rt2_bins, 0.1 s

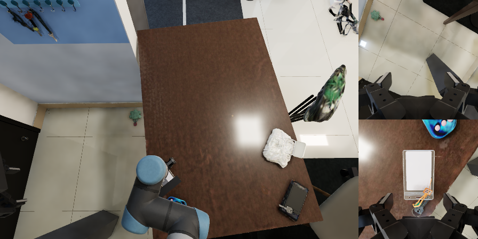R 503 -81 66, 0 0 -100, -85 52 0, 82. L 328 254 307, -2 -1 -100, -66 -75 2, 85. Camera 508 -160 846, 29 11 -95, 35 -94 0

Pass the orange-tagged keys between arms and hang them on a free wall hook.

0 128 128 121 128 128 128 8 128 128 128 128 128 128 0
